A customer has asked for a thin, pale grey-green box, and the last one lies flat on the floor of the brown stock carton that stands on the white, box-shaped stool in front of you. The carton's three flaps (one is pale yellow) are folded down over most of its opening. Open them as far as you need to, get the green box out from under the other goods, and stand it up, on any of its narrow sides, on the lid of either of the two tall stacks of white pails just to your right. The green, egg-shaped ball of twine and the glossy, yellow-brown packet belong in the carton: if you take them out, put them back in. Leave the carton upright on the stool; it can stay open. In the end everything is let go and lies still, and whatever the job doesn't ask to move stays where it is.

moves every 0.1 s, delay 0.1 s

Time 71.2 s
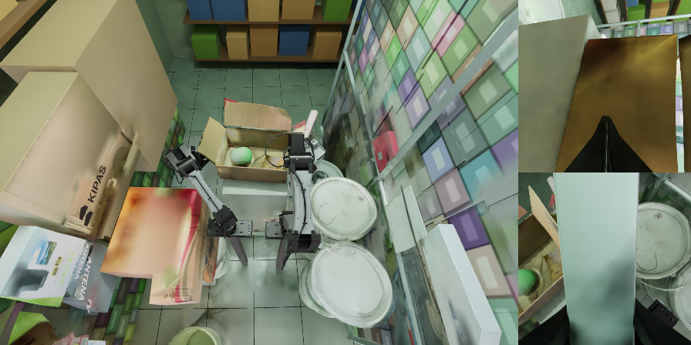C560 R545712374534585541568509427037 L423786442577531556530405511000

R558546495485500507490 L481495503517502511500
R558547497486500509490 L484498502511500507500
R557547497488501510490 L484497502508499504500
R558547496489503511490 L484497502507498503500
R558546495490504511490 L484496503507498503500
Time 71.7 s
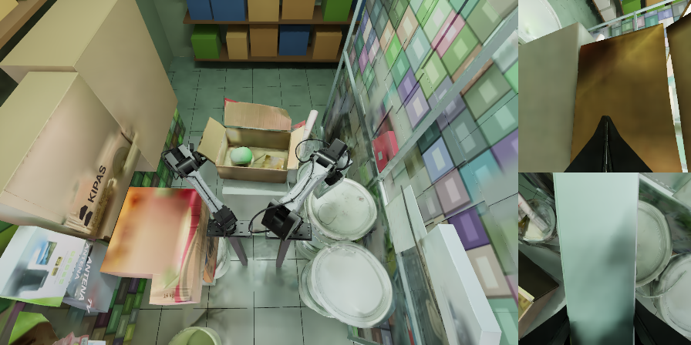C560 R573726373535590526554503416037 L422784442577532556539408498000

R556547495491506511490 L486495503506498502500
R553545496493507511490 L490495503505499501500
R544541497496506508490 L496496503503499500500
R538537499498504505490 L500498501
R523537500499501504490
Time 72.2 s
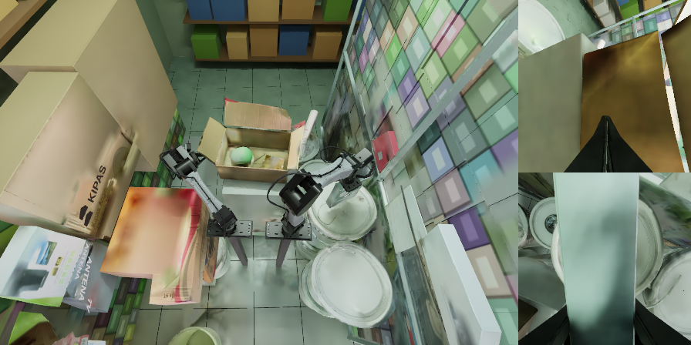C560 R595744371529595512543499410037 L418783443575531559542410494000

R512542498499499505490 L502499498
R501544495498498507490 L502500498
R494546492497498509490 L502500498
R494537493497499508490 L502500498
R495529494497499507490
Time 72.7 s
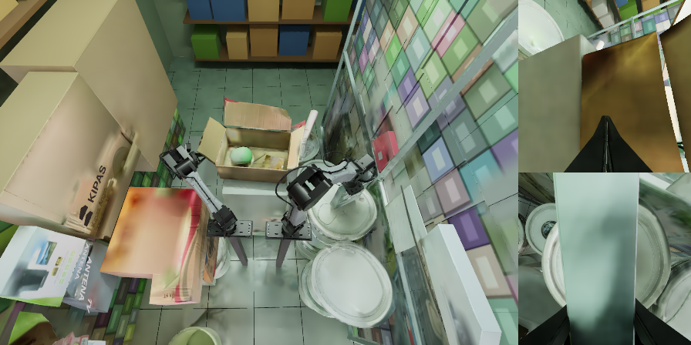C560 R601755372531594513542499409037 L418783442575530559541409494000

R496522494498499506490
R496519494498499506490 L500498501
R495518494498499507490 L499498501
R495517494498499507490 L499498501
R496517494498499507490 L499498501
